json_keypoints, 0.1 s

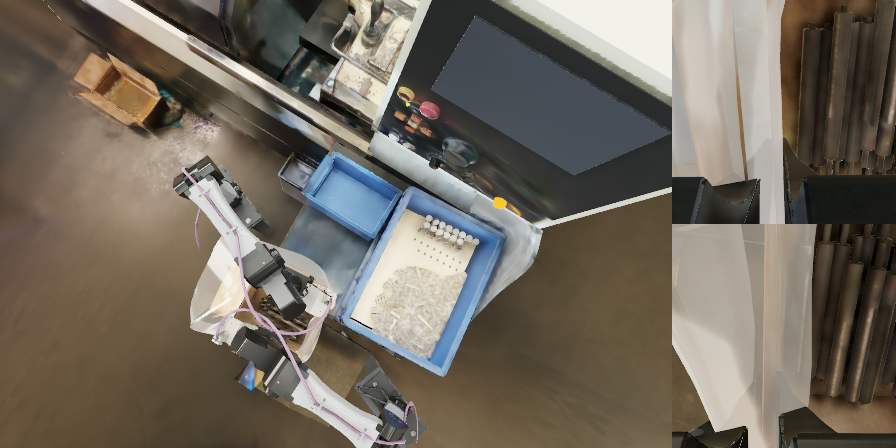R -135 -15 190, -22 40 -89, 89 45 -3, 4. L 9 45 183, 19 -42 -89, -90 -43 1, 3. Camera 96 -7 1299, 9 11 -99, 78 -62 0
{"right": {"points": [-108.6, -62.4, 296.8, -146.3, -20.2, 190.3, -124.7, -9.4, 189.7]}, "left": {"points": [-13.5, 94.6, 289.3, -1.3, 39.5, 182.8, 19.8, 49.5, 182.6]}}

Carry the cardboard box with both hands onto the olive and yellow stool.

{"right": {"points": [-145.1, -78.1, 280.8, -175.4, -35.6, 172.3, -157.3, -27.3, 172.4]}, "left": {"points": [-41.4, 69.6, 275.4, -27.4, 18.6, 167.3, -9.3, 27.1, 167.4]}}
